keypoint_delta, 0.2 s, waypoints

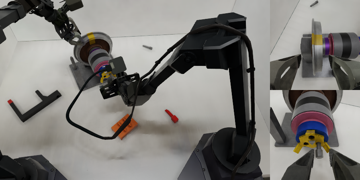R -88 601 469, -39 47 79, 90 0 44, 23. L -225 523 610, 44 87 22, 43 1 -90, 60. Camera 715, -1 83 56, 100 1 0

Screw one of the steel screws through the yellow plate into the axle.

R508539476484434518492434522 L504512501502499492498501500
